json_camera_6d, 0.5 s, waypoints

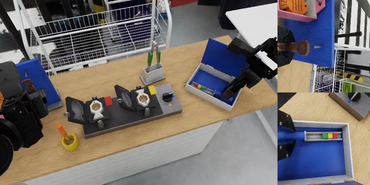R 327 9 840, -37 52 77, 54 -56 63, 15. L -322 1 668, -33 -27 91, 91 -34 23, 16. Camera 835, 0 -56 -83
{"right": {"position": [0.327, 0.009, 0.840], "rotation": [-0.755, -0.651, 0.077, 0.543, -0.556, 0.630], "gripper": 0.015}, "left": {"position": [-0.322, 0.001, 0.668], "rotation": [-0.250, -0.901, -0.355, 0.910, -0.344, 0.232], "gripper": 0.016}}

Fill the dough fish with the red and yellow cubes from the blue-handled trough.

{"right": {"position": [0.327, -0.011, 0.813], "rotation": [-0.755, -0.651, 0.073, 0.542, -0.558, 0.629], "gripper": 0.000}, "left": {"position": [-0.322, 0.001, 0.668], "rotation": [-0.250, -0.901, -0.356, 0.910, -0.344, 0.232], "gripper": 0.000}}
